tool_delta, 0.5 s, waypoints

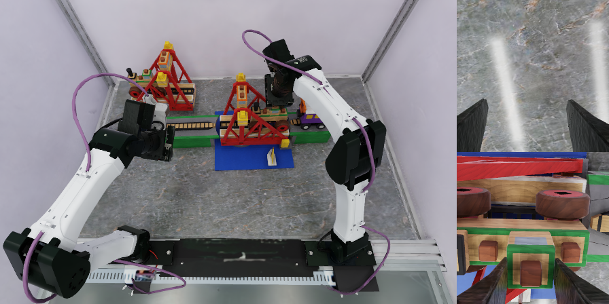R 137 673 558, -1 87 50, 100 0 3, 31. L -226 669 381, 11 82 56, 98 0 -19, 55. Camera 850, -3 87 49, 100 3 0

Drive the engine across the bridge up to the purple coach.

R501476500501500500486 L500500500500500500501
